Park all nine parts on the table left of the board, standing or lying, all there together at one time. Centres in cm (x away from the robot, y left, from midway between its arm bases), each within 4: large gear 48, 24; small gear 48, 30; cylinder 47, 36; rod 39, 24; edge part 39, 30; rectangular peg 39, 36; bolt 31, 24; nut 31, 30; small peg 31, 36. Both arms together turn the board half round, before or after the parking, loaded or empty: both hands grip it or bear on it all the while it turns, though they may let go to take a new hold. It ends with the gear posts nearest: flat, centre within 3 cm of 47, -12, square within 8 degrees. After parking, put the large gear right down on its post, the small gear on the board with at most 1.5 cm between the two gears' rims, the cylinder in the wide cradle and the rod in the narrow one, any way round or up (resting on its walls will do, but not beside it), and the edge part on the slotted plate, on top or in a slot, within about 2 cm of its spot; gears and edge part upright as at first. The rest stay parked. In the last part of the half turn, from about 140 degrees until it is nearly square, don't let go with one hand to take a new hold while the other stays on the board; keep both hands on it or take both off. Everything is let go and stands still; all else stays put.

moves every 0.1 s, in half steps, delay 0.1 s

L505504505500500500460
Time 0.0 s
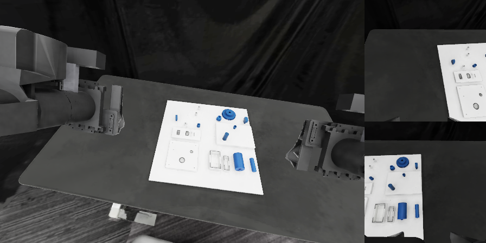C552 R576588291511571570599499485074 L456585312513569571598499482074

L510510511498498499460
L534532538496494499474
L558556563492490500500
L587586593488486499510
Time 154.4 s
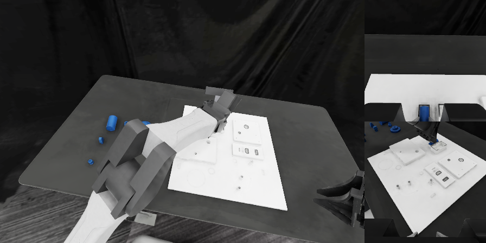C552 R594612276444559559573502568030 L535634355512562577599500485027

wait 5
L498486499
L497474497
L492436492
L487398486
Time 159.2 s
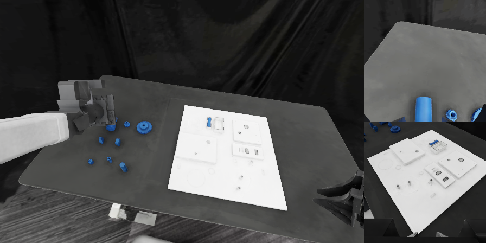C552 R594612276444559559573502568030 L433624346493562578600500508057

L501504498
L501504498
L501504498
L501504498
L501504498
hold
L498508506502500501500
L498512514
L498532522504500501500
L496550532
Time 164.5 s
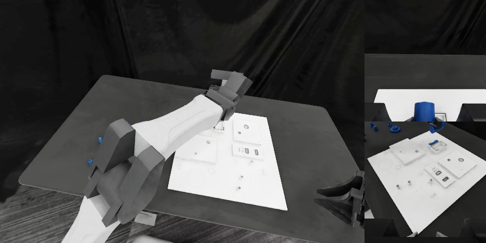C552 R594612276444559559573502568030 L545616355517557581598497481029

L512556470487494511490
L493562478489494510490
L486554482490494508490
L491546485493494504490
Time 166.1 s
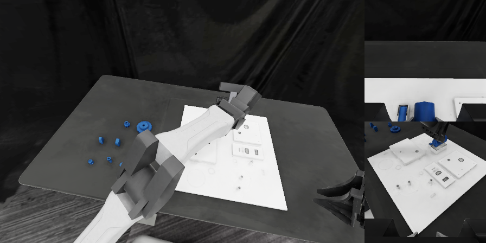C552 R594612276444559559573502568030 L545628352511562578599501485029

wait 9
L502506499
L502512499
L502522499
L502530499
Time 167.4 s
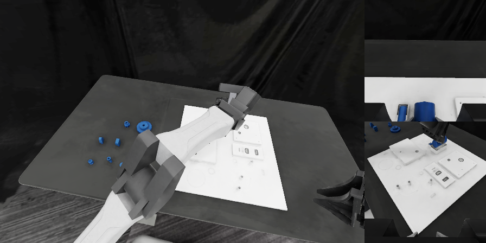C552 R594612276444559559573502568030 L545630352511562578599501485029

L502522501
L504510501
L504498501
L503496503
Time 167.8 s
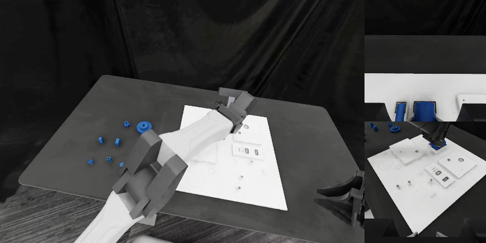C552 R594612276444559559573502568030 L545632352511562577599501485029

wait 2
L502496501
L502496501
L502496501
L502496501
L502496501
L502496501
hold
L502496501
L502496501
L502496501502502501514
L502496501502502501512
L500498500500502500512
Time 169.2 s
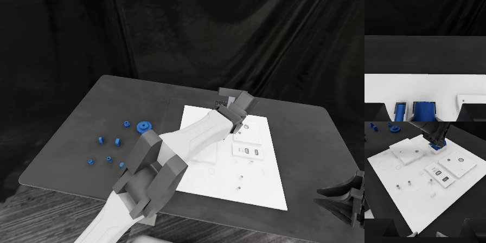C552 R594612276444559559573502568030 L545632352511562578599501485043

hold
hold
hold
hold
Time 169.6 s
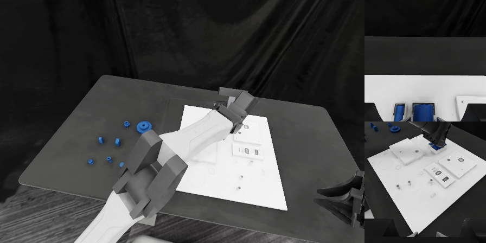C552 R594612276444559559573502568030 L545632353512562578599501485040

L497488497
L495476495
L490440489
L483402485
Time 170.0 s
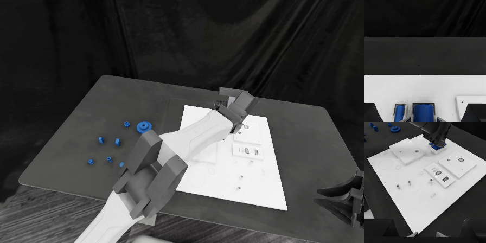C552 R594612276444559559573502568030 L545632352511562578599502484040

L467390483
L455380484499500498500
L411394485495500497500
L373424481488502499500
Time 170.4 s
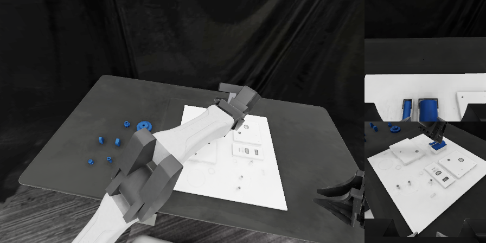C552 R594612276444559559573502568030 L538622347511565575598504483040

L327458488482502499534
L314468501480502497534
L318468502483504495520
L331460498486508492500
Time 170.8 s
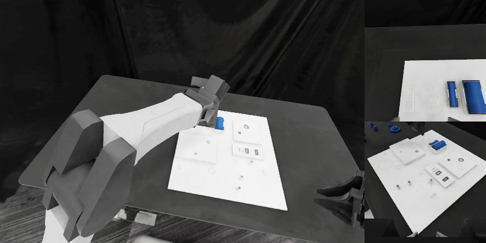C552 R594612276444559559573502568030 L505624345504576565599506486074

L341456490486512492500
L344458486486512492500
L349462486485512494500
L347472477482512497500
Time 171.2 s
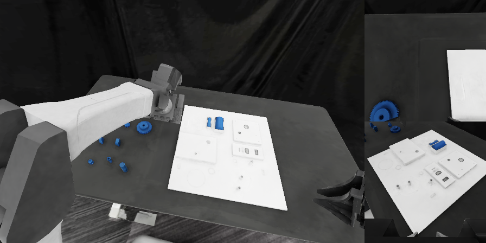C552 R594612276444559559573502568030 L481621345506580559599504485074

L388496479484512498500
L425516485486514498500
L469528492488512497500
L498536501493512496500
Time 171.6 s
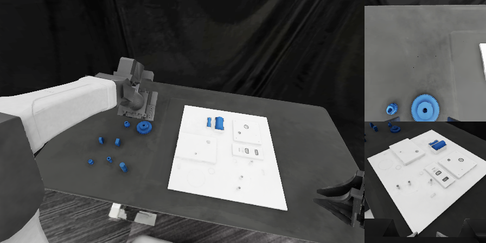C552 R594612276444559559573502568030 L465623345507583555598503483074

L504532501493506496500
L504526501495504497500
L502514501
L501504502
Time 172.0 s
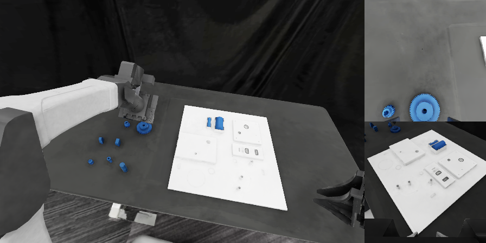C552 R594612276444559559573502568030 L465626345509585552598502480074

hold
hold
hold
hold
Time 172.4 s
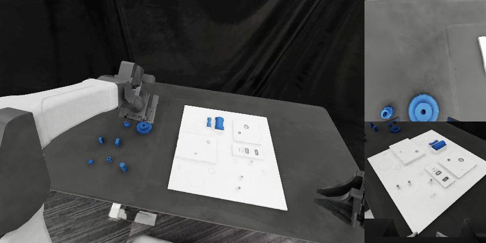C552 R594612276444559559573502568030 L466626345510585552598501479074

L498504499
L496504501
L496502501
L496500501
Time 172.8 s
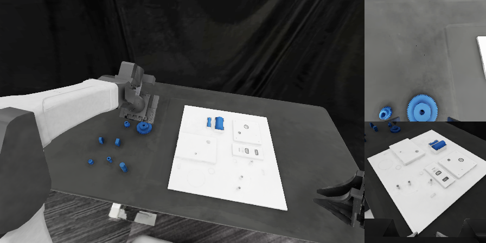C552 R594612276444559559573502568030 L466627345511585552598501479074

L496498501
hold
hold
hold
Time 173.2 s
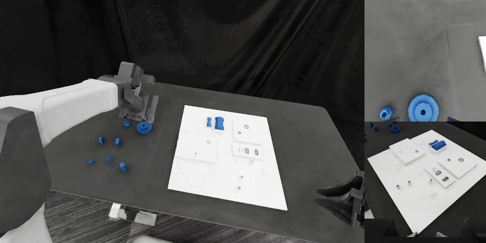C552 R594612276444559559573502568030 L466627345510585552598501479074

hold
L500504506
L503512511502500501500
L503530513500500500500
L502544515498500501500
L502548515
L503544513
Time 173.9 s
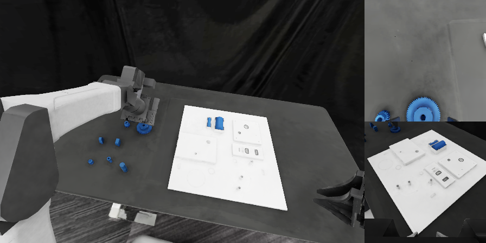C552 R594612276444559559573502568030 L466634346510586550598501479074

L502528507500500500500
L499518502500500500500
L500510500
L499510498
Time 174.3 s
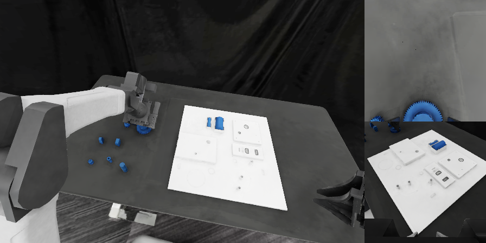C552 R594612276444559559573502568030 L466637347510587549598501479074

L499508498
L499508498
L499506498
L501506498
L499506498
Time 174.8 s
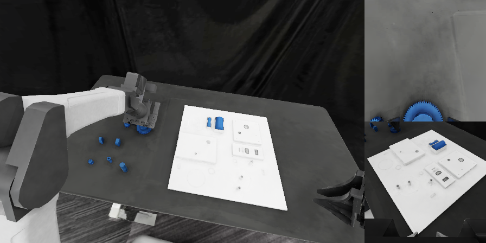C552 R594612276444559559573502568030 L466638347510587549598501479074

L501504498
hold
hold
hold
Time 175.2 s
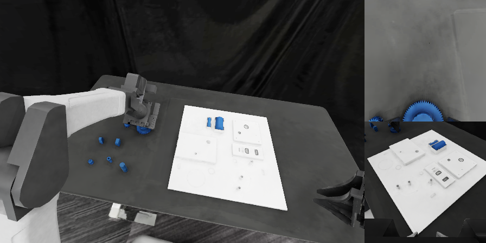C552 R594612276444559559573502568030 L466638347510587549598501479074

hold
L500500500500500500460
L500500500500500500460
L500500500500500500460
L500500500500500500460
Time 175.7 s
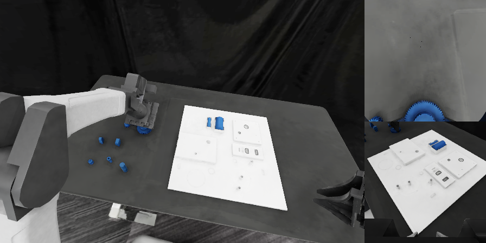C552 R594612276444559559573502568030 L466638347510587549598501479058

L500500500500500500460
L500500500500500500460
L499488498
L500476494
L498442483
L497408472
L519396457500506500490
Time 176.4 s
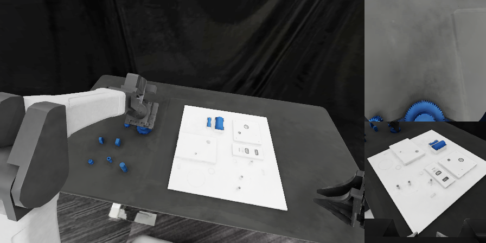C552 R594612276444559559573502568030 L466638345509588547598501479058

L541390453504512501490
L590406441506524500490
L634430423504536499490
L661454403500542500490
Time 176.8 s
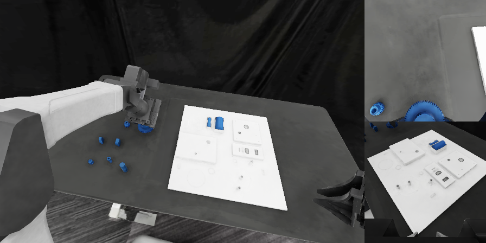C552 R594612276444559559573502568030 L476627340515586549595501470058

L664466394498542501490
L655466396498540501490
L650460400500538500490
L648456406502536501490
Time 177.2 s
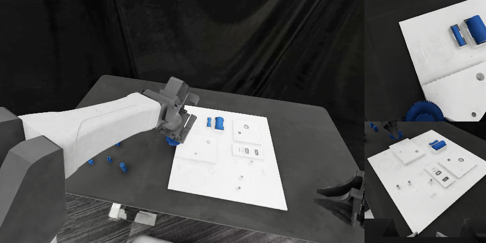C552 R594612276444559559573502568030 L507627321527588540582501442058

L653454412502536499490
L659454419505536497490
L659468419502536499490
L651482413497534503490
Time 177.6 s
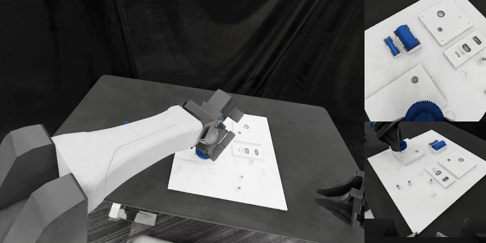C552 R594612276444559559573502568030 L531622310538585536568501426058

L643486411497534505490
L617492423497528505490
L589498434497524505490
L545512456496514507490
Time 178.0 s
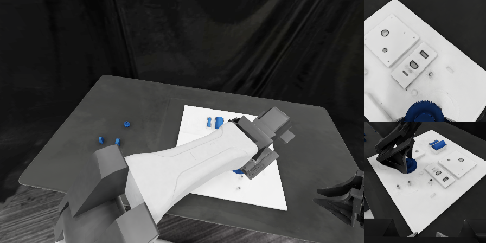C552 R594612276444559559573502568030 L556623298545585528552500415058

L515524473496508507490
L496530484498504508490
L495530488
L496528491
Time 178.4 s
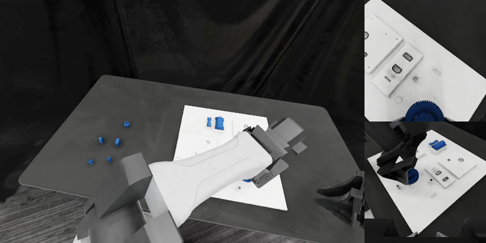C552 R594612276444559559573502568030 L556627296543587526551501414058

L502522494
L507510498
L509502498
L509500498
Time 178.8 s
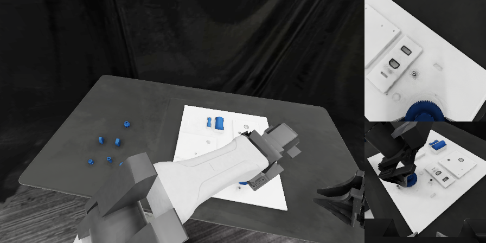C552 R594612276444559559573502568030 L556630295542587525550501414058

L507500496
L505500495
L503500497
hold
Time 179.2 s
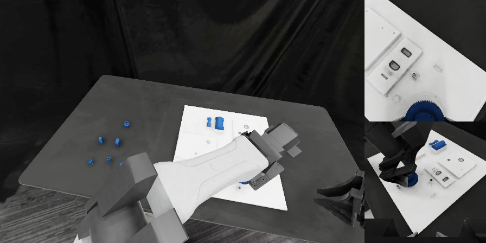C552 R594612276444559559573502568030 L556630296543587526550501414058

hold
L501502496
L502502494
L502502494
L502500494
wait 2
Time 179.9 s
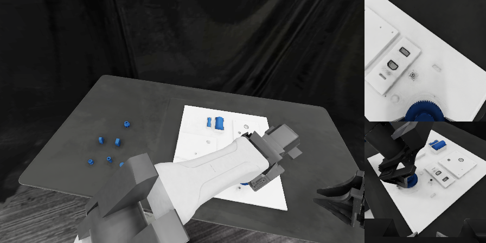C552 R594612276444559559573502568030 L556630295543587525550501413058

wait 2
L501502498
L498506499498498501490
L498514499
L496520499497498503490
L496528499497498505490
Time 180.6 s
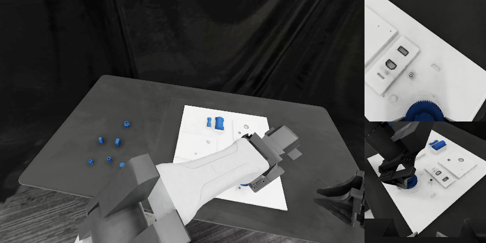C552 R594612276444559559573502568030 L556631295542587525549501413058

L494532498496498507490
L494532498496498507490
L492536498494498507490
L494536498494498507490
L495536497494498507490
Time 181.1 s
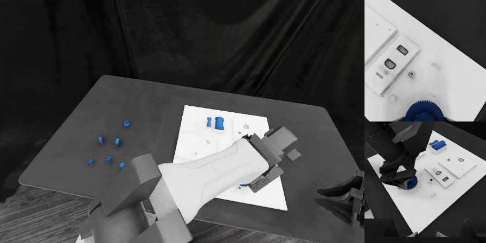C552 R594612276444559559573502568030 L556632295542587525550501413058

L493534496494498507490
L493518494495500505490
L493502494
L493502494
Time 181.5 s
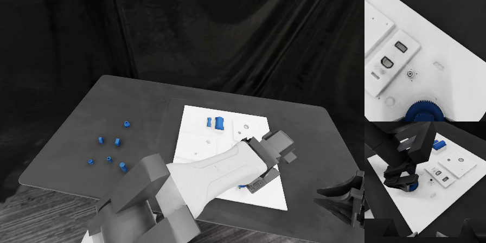C552 R594612276444559559573502568030 L556636295540588525550502413058

L493502494
L493502494
L493502494
L493502494
L493502494
L493502494
L493502494
L493502494
L493502496497500503516
L493502494497500503516
L493500494497500503515
L503498505
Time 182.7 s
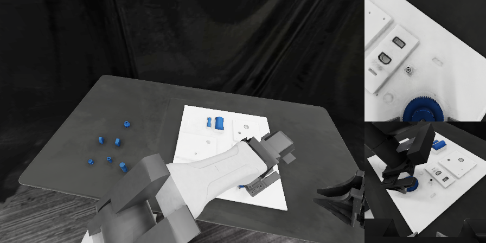C552 R594612276444559559573502568030 L554637293537590522549501413073

L510494509503498495500
L510494509503498495500
L510494509503498495500
L510496509503498495500
L509484506503498495500
L505470503503498495500
L496434499503498495500
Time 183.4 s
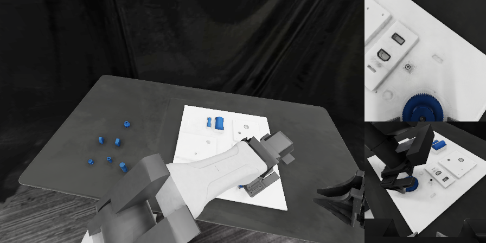C552 R594612276444559559573502568030 L554637293537590522550500413073

L487396495503500495500
L470386503505496495500
L462378513508492492500
L426394537511482488500
